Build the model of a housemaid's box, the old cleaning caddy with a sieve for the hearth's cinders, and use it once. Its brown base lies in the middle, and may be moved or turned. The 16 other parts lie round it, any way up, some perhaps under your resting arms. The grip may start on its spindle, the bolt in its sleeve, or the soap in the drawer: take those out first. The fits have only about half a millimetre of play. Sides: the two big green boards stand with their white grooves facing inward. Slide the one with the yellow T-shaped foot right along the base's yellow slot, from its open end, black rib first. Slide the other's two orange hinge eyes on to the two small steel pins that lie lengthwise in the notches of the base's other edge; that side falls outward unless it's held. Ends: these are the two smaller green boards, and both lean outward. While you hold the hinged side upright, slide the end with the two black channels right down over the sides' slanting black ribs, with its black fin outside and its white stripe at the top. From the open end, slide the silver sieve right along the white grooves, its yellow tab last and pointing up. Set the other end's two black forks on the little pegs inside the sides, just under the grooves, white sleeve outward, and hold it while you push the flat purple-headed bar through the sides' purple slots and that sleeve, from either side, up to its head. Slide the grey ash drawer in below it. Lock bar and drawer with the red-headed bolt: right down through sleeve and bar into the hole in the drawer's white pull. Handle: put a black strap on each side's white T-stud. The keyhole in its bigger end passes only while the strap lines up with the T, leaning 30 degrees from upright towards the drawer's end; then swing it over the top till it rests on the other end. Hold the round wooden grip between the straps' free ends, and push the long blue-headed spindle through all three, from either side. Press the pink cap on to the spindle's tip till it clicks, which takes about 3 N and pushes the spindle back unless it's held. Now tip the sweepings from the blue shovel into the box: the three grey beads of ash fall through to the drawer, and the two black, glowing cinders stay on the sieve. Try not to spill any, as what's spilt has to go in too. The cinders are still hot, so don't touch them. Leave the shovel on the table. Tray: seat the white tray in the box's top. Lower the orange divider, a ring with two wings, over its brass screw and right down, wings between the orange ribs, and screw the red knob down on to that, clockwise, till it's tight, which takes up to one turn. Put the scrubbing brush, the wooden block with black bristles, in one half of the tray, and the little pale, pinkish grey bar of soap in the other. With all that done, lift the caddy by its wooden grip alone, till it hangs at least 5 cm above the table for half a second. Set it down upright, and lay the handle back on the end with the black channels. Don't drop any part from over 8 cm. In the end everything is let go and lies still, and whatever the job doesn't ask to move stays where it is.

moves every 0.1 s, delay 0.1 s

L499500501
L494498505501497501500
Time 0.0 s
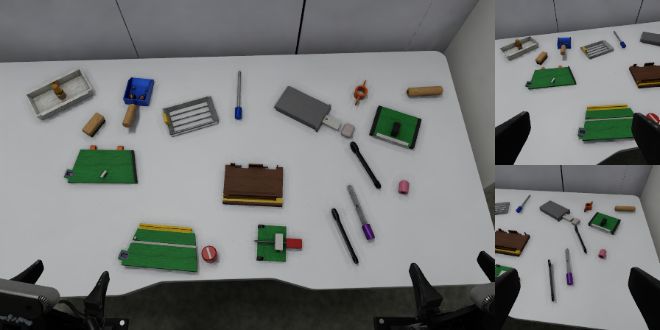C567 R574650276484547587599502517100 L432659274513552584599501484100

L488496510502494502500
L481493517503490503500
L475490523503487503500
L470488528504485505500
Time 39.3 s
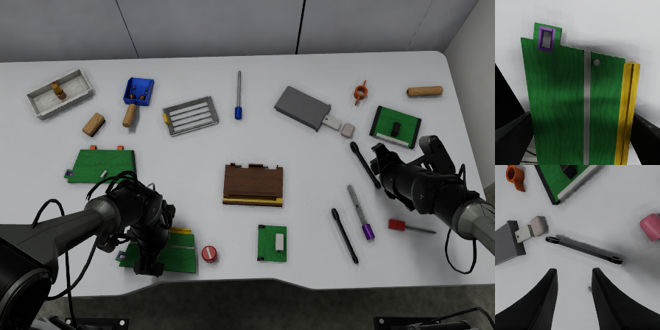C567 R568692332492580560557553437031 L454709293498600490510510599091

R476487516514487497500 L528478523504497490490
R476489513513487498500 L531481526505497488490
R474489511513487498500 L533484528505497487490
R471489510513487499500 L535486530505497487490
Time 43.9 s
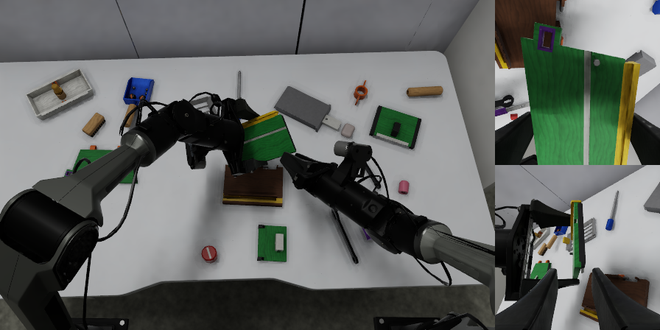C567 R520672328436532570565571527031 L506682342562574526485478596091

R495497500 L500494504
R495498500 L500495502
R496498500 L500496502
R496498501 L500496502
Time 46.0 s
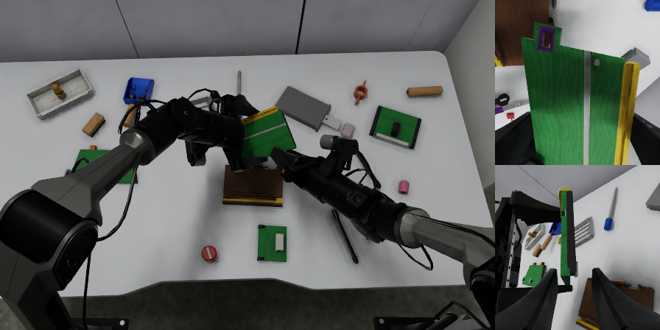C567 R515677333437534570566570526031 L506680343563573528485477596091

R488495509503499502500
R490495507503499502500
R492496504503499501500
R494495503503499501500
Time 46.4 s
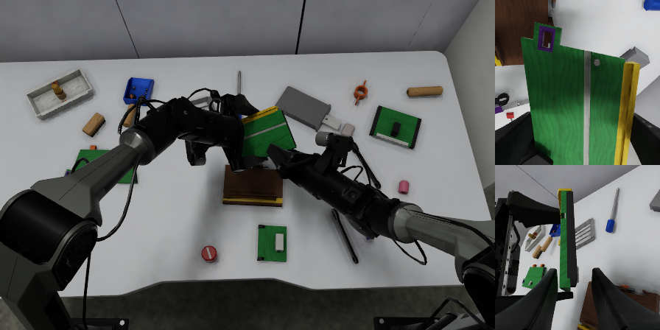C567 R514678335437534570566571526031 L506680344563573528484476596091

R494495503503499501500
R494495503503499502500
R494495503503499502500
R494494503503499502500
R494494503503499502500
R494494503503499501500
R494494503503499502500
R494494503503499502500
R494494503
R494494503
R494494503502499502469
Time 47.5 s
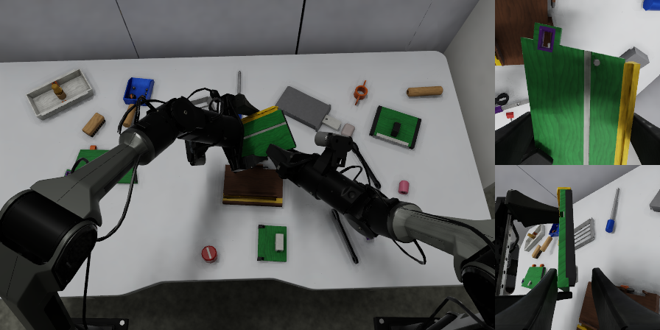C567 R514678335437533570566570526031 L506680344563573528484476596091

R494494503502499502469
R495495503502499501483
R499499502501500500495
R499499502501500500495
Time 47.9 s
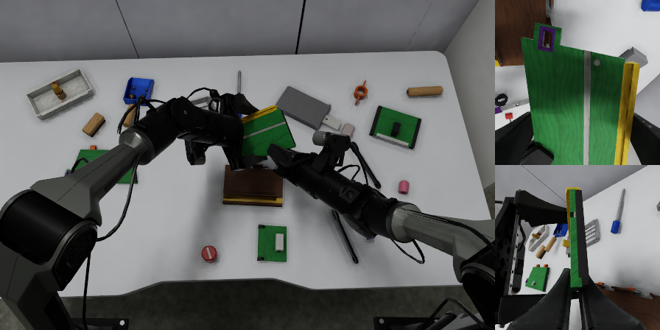C567 R512676335435532569565571528006 L506680344562573529484476596091

R499499502501500500495
R498499502
R498499502
R499499502
R499499502
R498499502
R499499502
R499499502
R499499502
R498499502
R498499502
R498499502
R499499502
R499499502
R499499502 L500500500500500500514
R498500502 L500500500500500500510
R499500502 L500500500500500500509
R499497502
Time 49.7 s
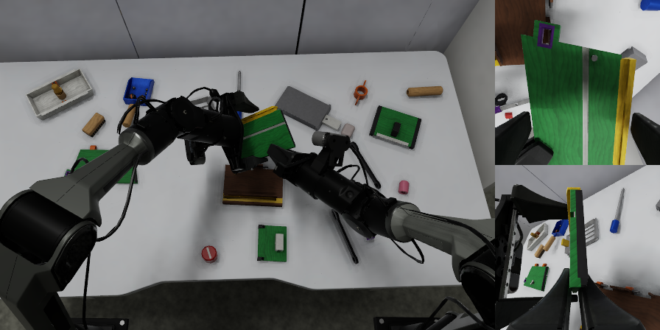C567 R512677335436533569565570528006 L506679344563572529484476596099

R498495502 L500502499
R499495502
R498495502
R498495502 L499502499
R499495502 L500502499
R499495502 L493495496
R498495501 L486488493
R498495502 L481483490
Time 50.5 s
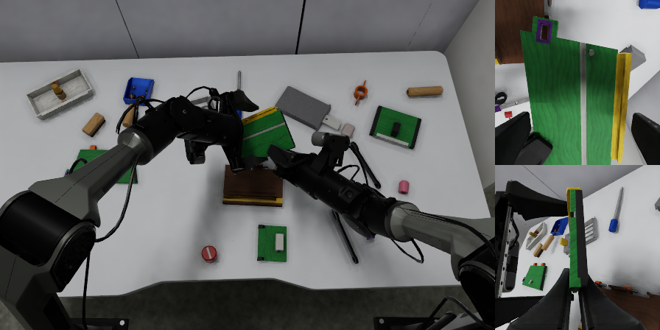C567 R512677335436533569566570528006 L505678344563572530484475595099

R499495502 L478484489
R499495501 L484493491
R498495501 L490501494498501502500
R498495502 L495507495498501502500
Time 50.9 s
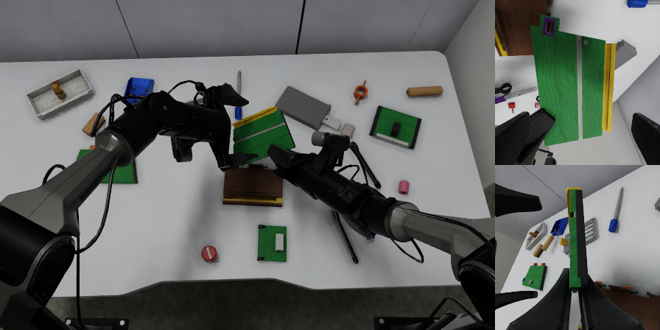C567 R512677335436533569566570528006 L501670342564571530483474595099

R498495502 L496508496498501502500
R499495502 L496508497
R499495501 L496507497
R498495501 L496507497
R498495501 L497508497
R498495501 L497508497
R499495501 L497507498
R499495501 L496507498
R499496501 L497507497
R498496501 L497507498
R498495501 L497507498
R499496501 L483511505503499507500
R499496501 L470514512508498511500
R499496501 L467515514509498512500
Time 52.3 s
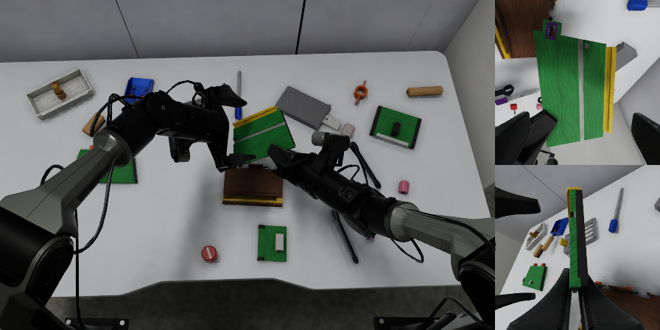C567 R512677335436533569566570528006 L499671342562572530484473595099

R499481503499502503495 L462513518511497513500
R499467505498503503495 L460512519512498514500
R499463505497503504495 L464510516511499513500
R500475507494506505495 L462510516512499514500
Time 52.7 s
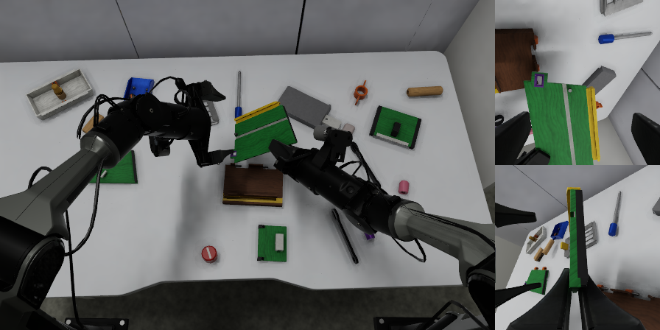C567 R513673337438534571566571524006 L487674347552575540486462591099

R499490509490508505495 L459509516512499515500
R499497508491508505495 L464508514511500514500
R499500508489509506495 L462506514511500515500
R498503509488509507495 L459505514513501516500
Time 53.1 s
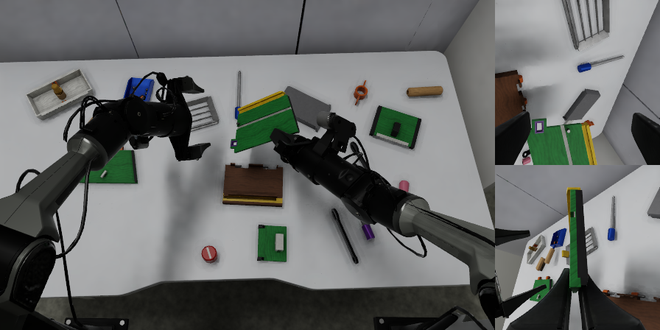C567 R514670340443538572565575512006 L476675352541577549490450586099

R497504507489508506495 L465504512511501514500
R496506506488508507495 L462503512511501515500
R496507506487509508495 L460502512512502516500
R496505504490508507495 L467502509510502514500
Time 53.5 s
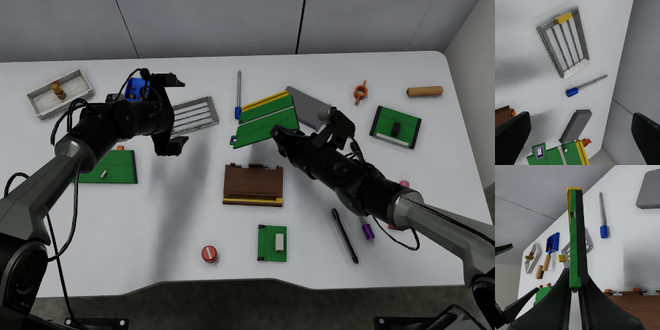C567 R514672342448545572561579496006 L465675356531575558498439580099

R495506503489508507495 L465500510511502515500
R493507503487509508495 L461499510512503517500
R494505503490507506495 L469499507510503514500
R493506501488507507495 L467498507511504516500
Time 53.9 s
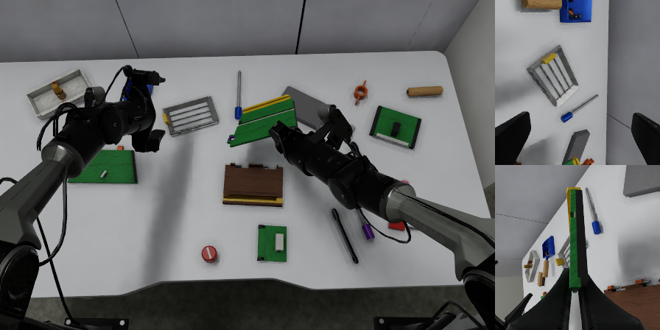C567 R513675344452551571555581480006 L454674359521572566509431572099

R492507501486508508495 L465496507511504517500
R489508499484509509495 L461494507513505520500
R487509498483510510495 L459492506514506522500
R486509496482510510495 L462490505514508522500
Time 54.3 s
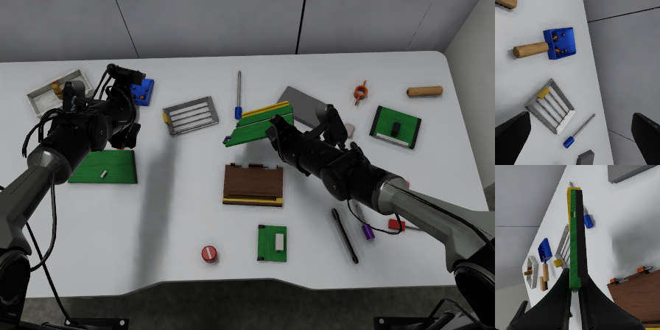C567 R511678344454558567547580462006 L443672361511567574523426563099

R485509495481510511495 L464490503513508522500
R483508493481509511495 L468489502512509522500
R482508492481509511495 L471490500512510522500
R480507490481508511495 L474490498511511522500
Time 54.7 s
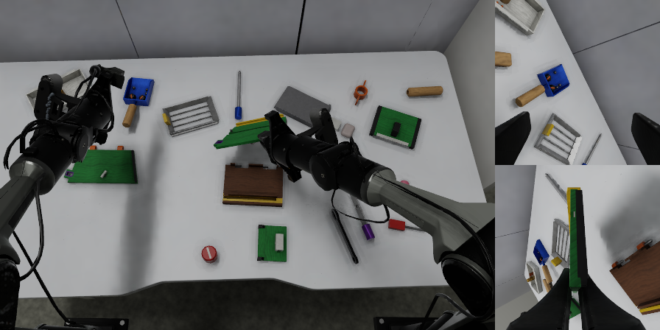C567 R507681343455567560533574441006 L431668362503558582544426551099

R479506489482507510495 L477490496511512522500
R478504487481507511495 L481491495510513522500
R477503486481507511495 L484491494509513521500
R476502485480507511495 L487493492508514521500
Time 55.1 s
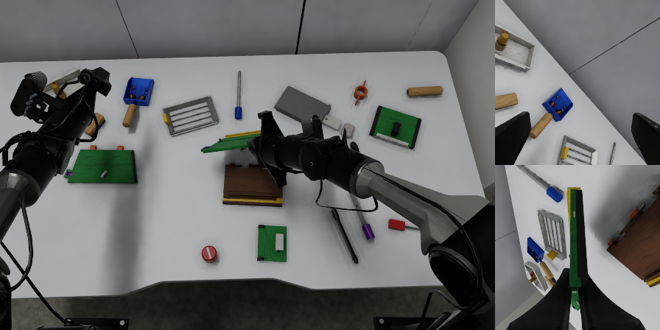C567 R502683340453573549520563425006 L423664361501549587565433537099

R475501484480507511495 L490494490508515521500
R474499483479506511495 L494496488507515520500
R473498482479506512495 L497498486506516520500
R471496480479505512495 L500500484506517520500
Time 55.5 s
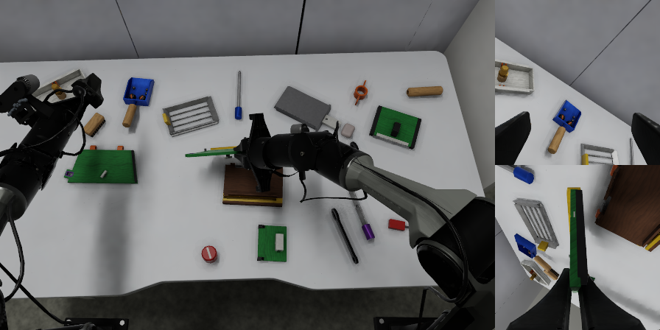C567 R494684336448577537508548412006 L418661358503542591582447522099

R471495479479504512495 L503502483505518519500
R470493479479504512495 L506505480504519518500
R470491478479503511495 L508507479503519518500
R470489477479503511495 L511509476502520517500
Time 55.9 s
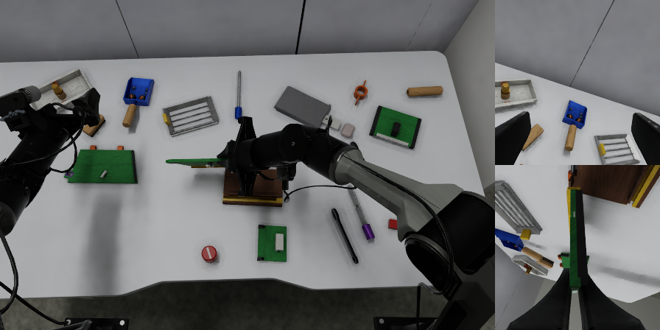C567 R486683330440576523499528404006 L418661353511538592593464504099

R470488476478502512495 L513511474501520517500
R473502479480501511495 L516514471500521516500
R476516481483501509495 L517517469499522515500
R486531487489500506495 L519519466499523514500
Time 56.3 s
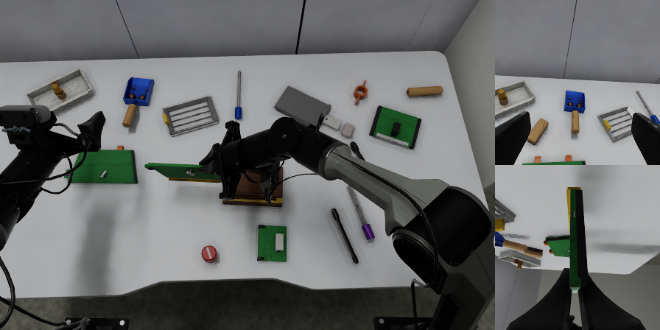C567 R478681325432572510493508401006 L421663345522540589597481484099

R496537492494500503495 L520521463498523513500
R505531495 L521522462497522511500
R509521499 L520521464496520509500
R509512501 L518519469496517507500
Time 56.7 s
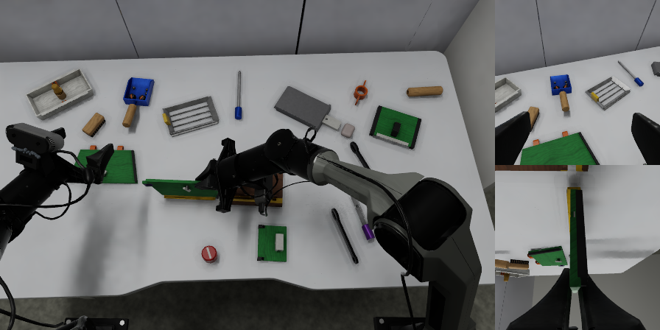C567 R476692322429570504495500400006 L425668334536545582593495463099

R506506501 L515516474497514505500
R503503499 L513514477497512503500
R502502499 L512512480497510502500
R502502499 L511511483497508502500
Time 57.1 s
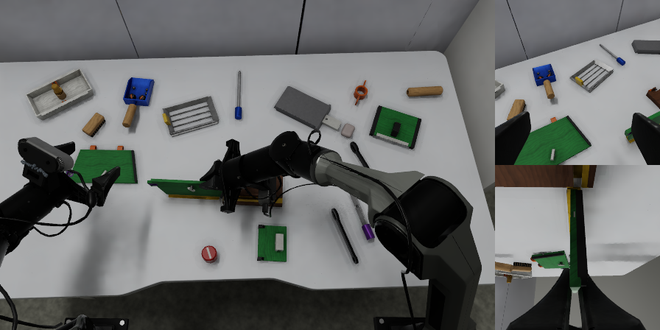C567 R477694322429570505494501400006 L429671327543549575587499450099

R502502499 L509510485497507501500
R502502499 L508509486497506501500
R502501499 L508509486498506500500
R502501499 L509509486498506500500
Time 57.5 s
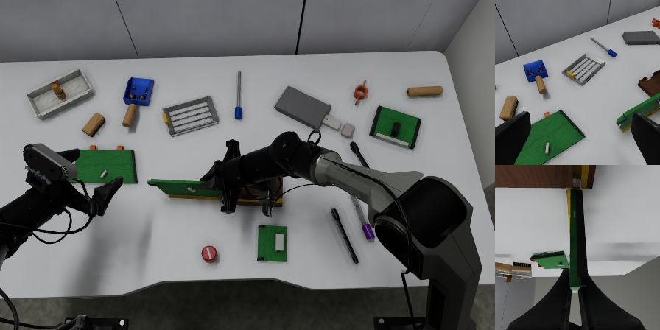C567 R478694322429570505495501400006 L430673324546552572584501446099

L508509487498506500500
L507507490498504500500
L506506493498503499500
L505505494498502499500
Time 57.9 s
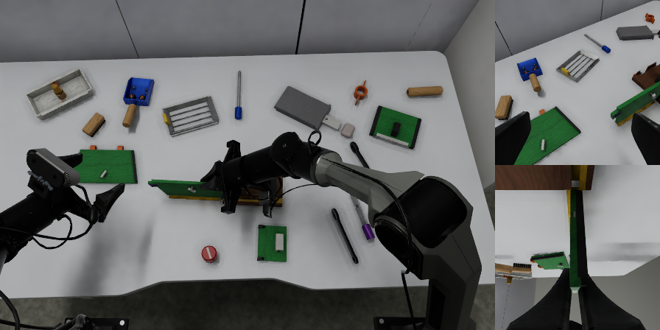C567 R478694322429570505494501400006 L431674322548553570582502443099

L505505494498502499500
L505505494498502499500
L505505495498502499500
L505506495498502498500
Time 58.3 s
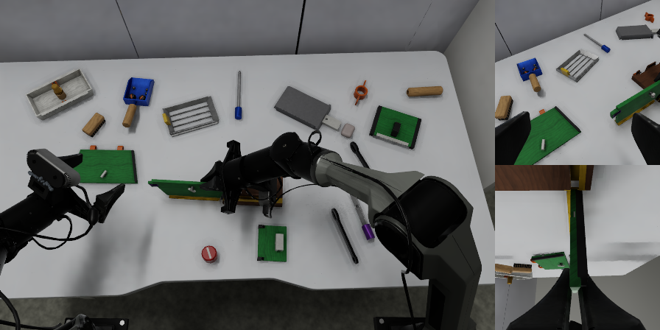C567 R478694322429570505494500400006 L431674322548553570582502442099

L505505495498502498500
L505505495498502498500
L505505495498502498500
L505505495498502499500
L504506495498502499500
L504506495498502498500
R501499500 L504505495
R503498499500499500495 L505505495498502498500
R504498498 L505506495498502498500
R504497498500497500495 L505506496498502499500
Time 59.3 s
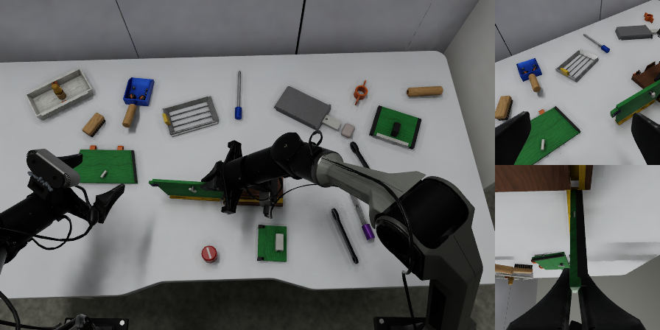C567 R478694322429570505493500400006 L431674321548553570582502442099

R503498498500497500495 L505506495498502499500
R502498499 L505506495498502498500
R500498499 L504506496498501498500
R499498499 L505506495498501498500
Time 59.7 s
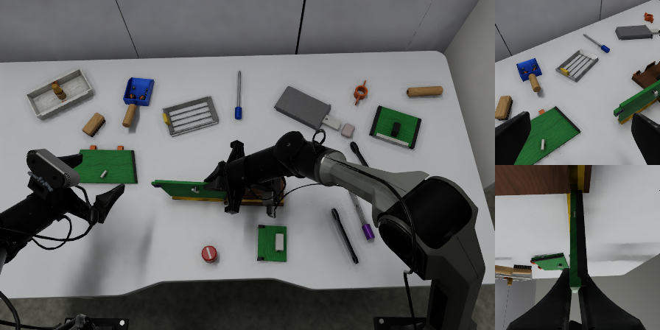C567 R480694321429570504494499400006 L431674321548553570582502442099

R499498499 L505506495498502498500
R499498499 L504506496498502498500
R499498499 L505505496
R499498499 L504505496
R499498499 L504505496498501498500
R499498499 L504505496498501498500
R498498499 L504505496498501498500
R498498499 L504505496
R498498500 L504505496
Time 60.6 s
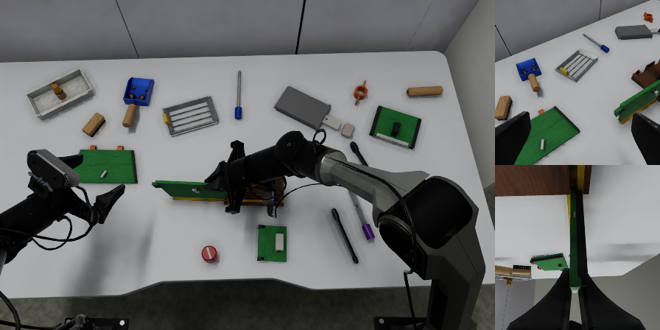C567 R480694321429571503495499400006 L432674321548553570581502442099

R498498500 L504505496
R498498500 L503504497
R498498500 L502502499
R498498500 L502502499
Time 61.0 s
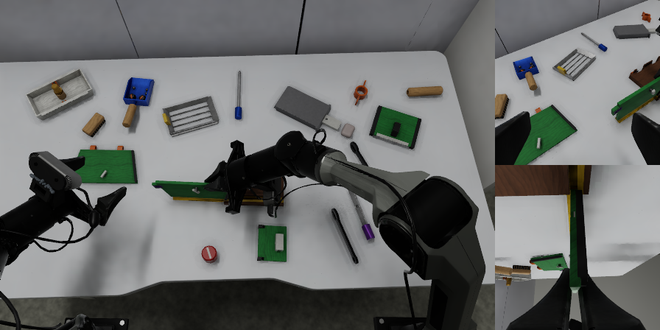C567 R480694321429571503495499400006 L432675320549553569581501442099

R498498500 L501502499
R498498500 L501502499
hold
L501502500
L501502500
L501501500
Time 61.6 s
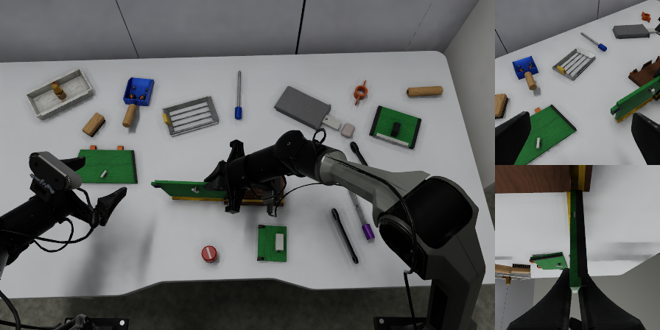C567 R480693321429570503495500400006 L432675320549553569581500442099

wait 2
R501500500
R502500500
R503500499
R503501499
R504501498500499500495
R505501498
R505501497
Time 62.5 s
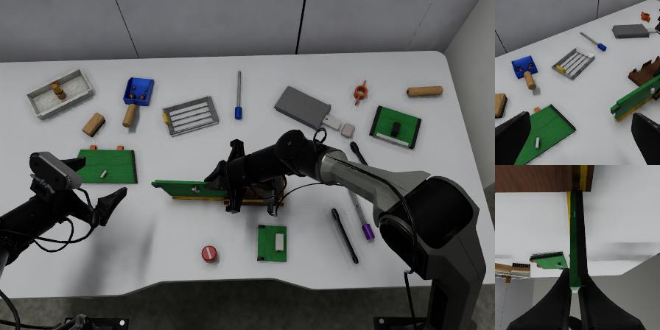C567 R480693322429570503496500400006 L432675320550553569581500442099

R505501497
R505501498
R505501498499499500495
R503501498
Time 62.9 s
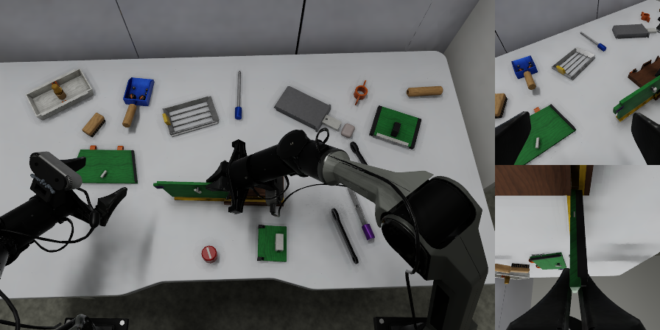C567 R481693321429570503497500400006 L432675320550553569581500442099

R503501498
R502501499
R502501499
R502501499
R502501499
R502501499
R502501499
R502501499
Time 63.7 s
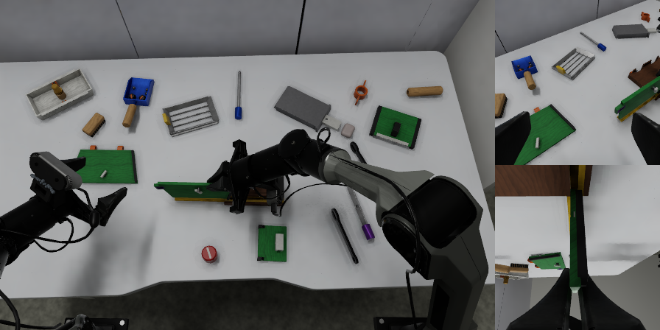C567 R481693321429570502497500400006 L432675320550553569581500442099

hold
hold
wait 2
R505500499
R509501499
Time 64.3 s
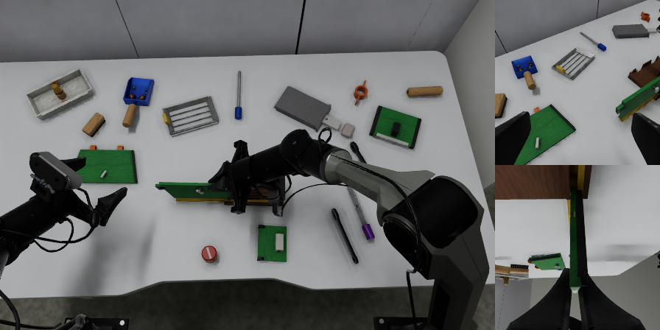C567 R482693321429570502497500400006 L432675320550553569581500441099

R512501499
R508501500
R507501500
R507501500
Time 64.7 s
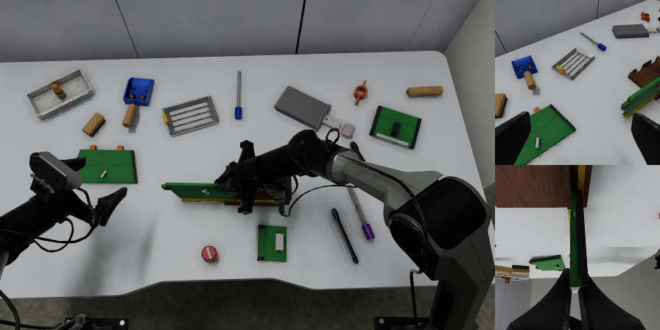C567 R485693321429570502498500400006 L432675320550553569581500441099

R508500500
R508501500
R508501500
R505501500
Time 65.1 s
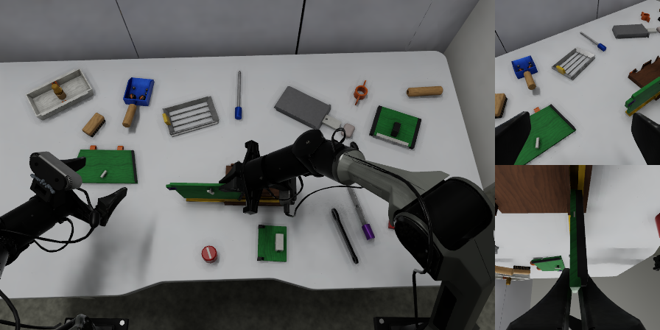C567 R488693321429570502498500400006 L432675320550553569581500442099

R503501500
hold
hold
hold
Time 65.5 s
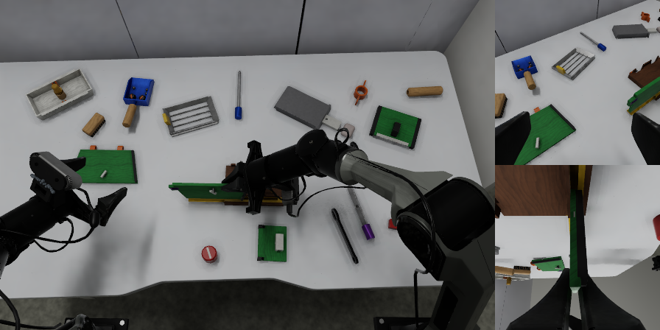C567 R489693321429570502498500400006 L432675320550553569581500442099

hold
R506501500
R513501499
R518501499
R520501499
R520501499
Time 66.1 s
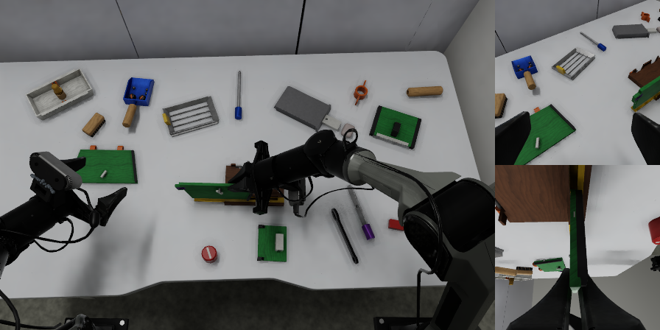C567 R493693321429570502497500400006 L432675320550553569581500441099

R520501499
R520501499
R520501499501499500495
R520501499
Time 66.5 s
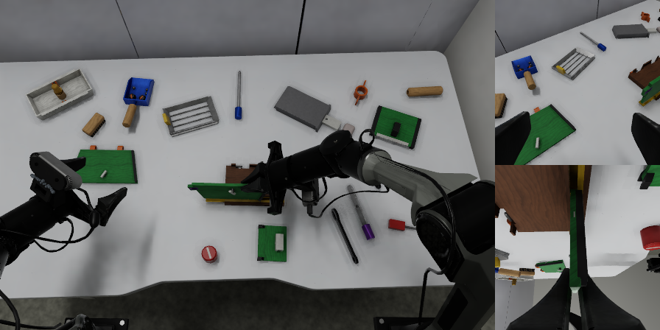C567 R499693320428570502497500400006 L432675320550553569581500441099

R519501499
R513501499
R512501499
R512501499
